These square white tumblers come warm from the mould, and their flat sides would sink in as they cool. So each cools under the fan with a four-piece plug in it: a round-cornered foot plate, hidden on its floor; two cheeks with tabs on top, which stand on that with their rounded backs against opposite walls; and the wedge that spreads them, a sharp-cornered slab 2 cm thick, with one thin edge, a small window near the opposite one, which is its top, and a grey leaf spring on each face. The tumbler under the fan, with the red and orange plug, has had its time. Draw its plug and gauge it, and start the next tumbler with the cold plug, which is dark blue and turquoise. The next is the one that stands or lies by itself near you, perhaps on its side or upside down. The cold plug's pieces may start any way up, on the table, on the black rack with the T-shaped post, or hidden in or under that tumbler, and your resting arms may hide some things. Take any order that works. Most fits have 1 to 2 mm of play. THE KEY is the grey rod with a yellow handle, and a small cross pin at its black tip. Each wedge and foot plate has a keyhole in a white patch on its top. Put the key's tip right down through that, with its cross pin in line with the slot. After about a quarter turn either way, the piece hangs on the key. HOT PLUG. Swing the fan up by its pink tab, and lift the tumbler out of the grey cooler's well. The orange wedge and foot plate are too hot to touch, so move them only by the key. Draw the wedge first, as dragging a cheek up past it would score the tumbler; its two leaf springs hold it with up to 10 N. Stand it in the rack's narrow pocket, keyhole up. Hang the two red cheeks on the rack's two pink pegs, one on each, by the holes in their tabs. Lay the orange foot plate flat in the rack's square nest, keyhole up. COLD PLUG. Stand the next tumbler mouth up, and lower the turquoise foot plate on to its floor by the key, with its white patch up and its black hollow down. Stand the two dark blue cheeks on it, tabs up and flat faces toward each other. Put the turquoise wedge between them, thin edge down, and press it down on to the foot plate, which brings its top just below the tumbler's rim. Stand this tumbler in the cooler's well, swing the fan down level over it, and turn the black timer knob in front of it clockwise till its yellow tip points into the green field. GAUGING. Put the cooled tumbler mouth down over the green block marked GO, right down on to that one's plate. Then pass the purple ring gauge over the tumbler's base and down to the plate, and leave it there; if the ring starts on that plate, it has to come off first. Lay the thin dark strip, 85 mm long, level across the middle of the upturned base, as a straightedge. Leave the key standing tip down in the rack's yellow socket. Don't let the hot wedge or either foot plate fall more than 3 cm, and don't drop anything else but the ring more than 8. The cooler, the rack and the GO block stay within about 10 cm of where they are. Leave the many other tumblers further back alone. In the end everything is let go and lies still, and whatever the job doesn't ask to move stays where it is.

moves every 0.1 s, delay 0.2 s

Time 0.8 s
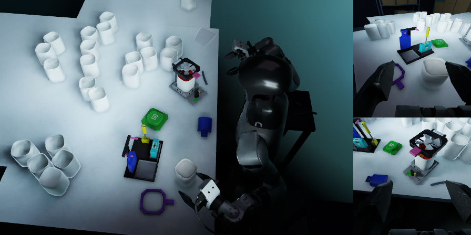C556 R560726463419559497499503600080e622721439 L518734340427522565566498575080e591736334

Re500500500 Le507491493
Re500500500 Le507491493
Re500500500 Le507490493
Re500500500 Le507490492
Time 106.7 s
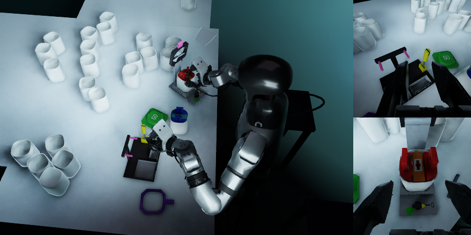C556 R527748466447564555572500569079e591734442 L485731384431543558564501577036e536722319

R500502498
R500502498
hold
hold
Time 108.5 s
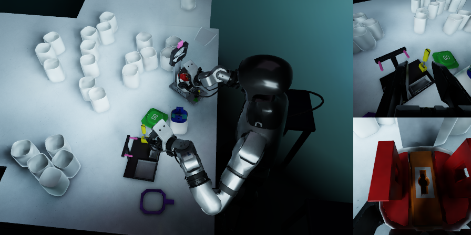C556 R519761475448567554572500569072e586733443 L485731384431543558564501577036e536722319

R498496503501500501489
R498496503
R498496502
R498496502
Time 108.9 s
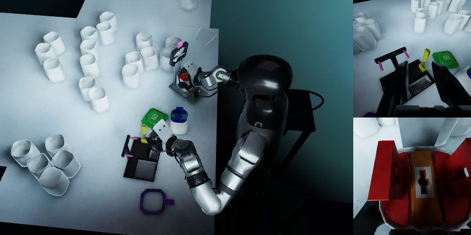C556 R519761475448567554572500570072e586733443 L485731384431543558564501577036e536722319

R498496502
R498496502
R498496501
R499497501
R499497501
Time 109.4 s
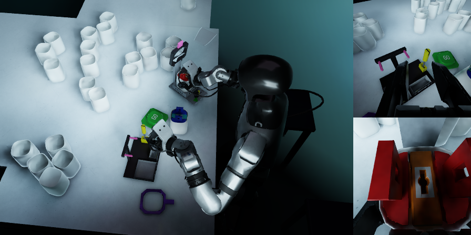C556 R519761475448567553571500570071e586733444 L485731384431543558564501577036e536722319

R499497501
R499497501
R499497501
R499498501
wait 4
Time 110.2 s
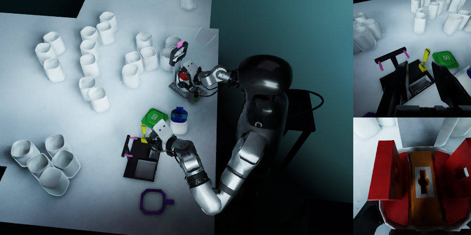C556 R519761475448566554572500570071e586733444 L485731384431543558564501577036e536722319

R500491500
R500483500
R500473499
R501469498
R499474483499496504490
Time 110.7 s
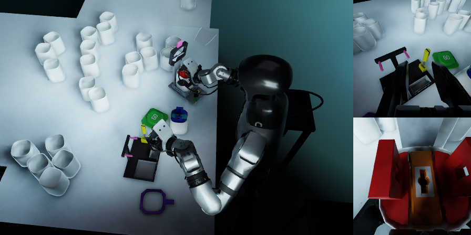C556 R518756476447565555572500569072e586733444 L485731384431543558564501577036e536722319

R499484468499492508490
R482495454498488508490
R467500450499486505490
R460514453499481498490
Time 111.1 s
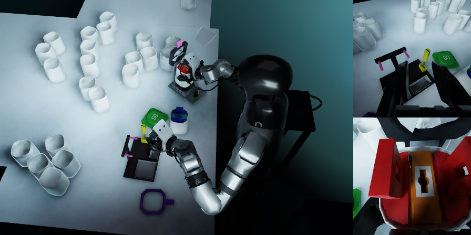C556 R517746471441560553570505572072e584732445 L485731384431543558564501577036e536722319

R464527460500479492490
R474538473501481488490
R480541479502484488490
R487537487502489490490
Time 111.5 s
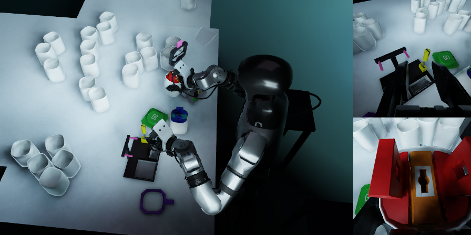C556 R503747457430559540554507584072e577732442 L485731384431543558564501577036e536722319

R489531491502492493490
R494524493501495496490
R498522494500497497490
R500518495
